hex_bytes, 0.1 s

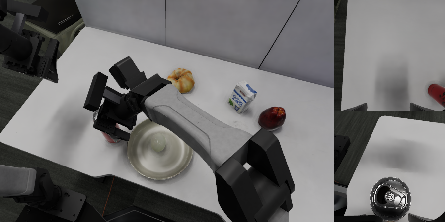R -145 570 264, -70 72 2, 7 5 100, 74. L -342 466 364, 13 91 39, 95 0 -30, 74. Camera 669, 0 88 48, 100 0 0

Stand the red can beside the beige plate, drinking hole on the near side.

80D80470D7F18107F9024800800800800800800000
